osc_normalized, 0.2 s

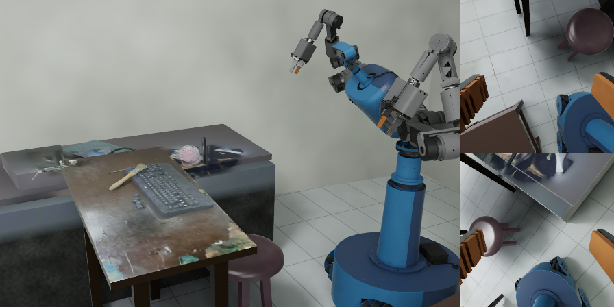R 401 -485 309, 46 1 -89, -54 -79 -29, 68. L 352 492 316, 46 -3 -89, 2 -100 5, 68. Base. Camera 1015 1938 784, -12 -93 -34, -99 12 0

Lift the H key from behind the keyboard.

[0.000, 0.000, 0.000, 0.000, 0.000, 0.000, -1.00, 0.000, 0.000, 0.000, 0.000, 0.000, 0.000, -1.00, 0.060, 0.004, -0.029]
